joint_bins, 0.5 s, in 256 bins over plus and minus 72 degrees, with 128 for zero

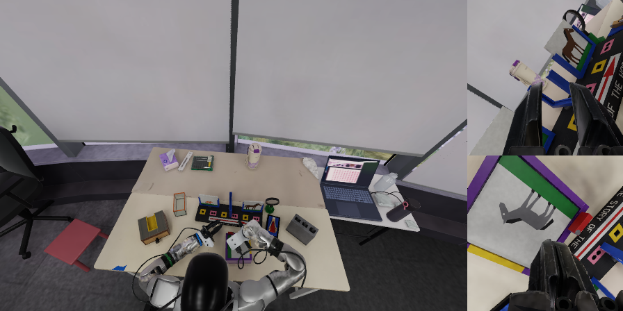R joints -76 -74 65 -29 9 15 69, 248 -91 113, 7 29 -95, 73 64 25, 0. L joints -23 41 -42 -5 15 -17 12, 307 10 115, 66 -75 11, -40 -47 -79, 24. Camera -56 -62 1019, 67 3 -74, 8 -100 3

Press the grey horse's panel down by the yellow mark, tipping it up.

140 125 129 143 100 63 126 0 126 146 118 85 172 157 92 63
